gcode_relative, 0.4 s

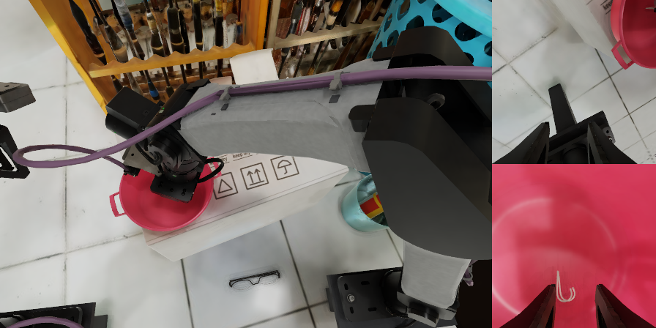R 232 58 36, 10 17 -98, 94 -35 3, 28. L 215 267 174, -11 -23 -97, -38 -89 26, 27. Camera 25 -19 539, 42 -10 -90, -11 -99 6

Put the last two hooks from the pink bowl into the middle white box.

T1 G91 G1 X0.5 Y0.4 Z0.0 A0.0 B0.1 C-0.3 S28.1
T2 G91 G1 X0.0 Y0.0 Z0.0 A0.0 B0.0 C0.0 S28.1
